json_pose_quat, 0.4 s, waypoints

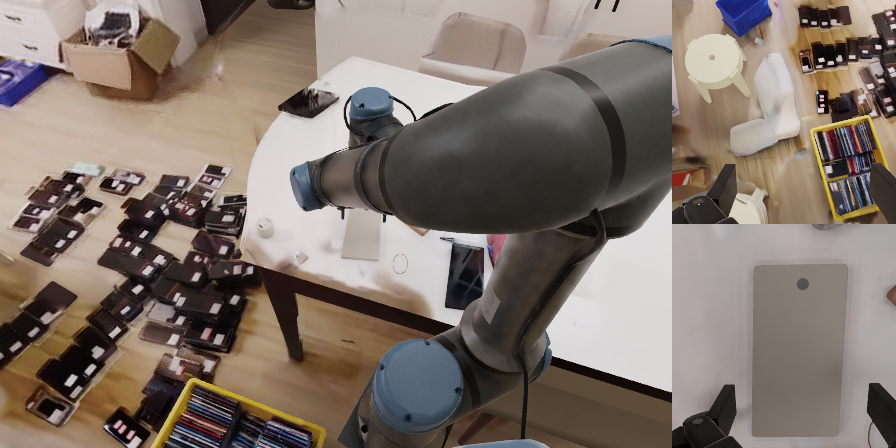R 261 -564 61, 0 1 -100, -90 -43 0, 88. L 370 282 425, 47 0 -88, -3 -100 -2, 87. Camera -10 -6 818, 33 -53 -78, -85 -52 -1
{"right": {"position": [0.261, -0.564, 0.061], "rotation": [0.002, -0.846, 0.534, 0.003], "gripper": 0.088}, "left": {"position": [0.370, 0.282, 0.425], "rotation": [0.005, -0.970, 0.015, -0.241], "gripper": 0.087}}

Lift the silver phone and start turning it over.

{"right": {"position": [0.261, -0.564, 0.002]}}
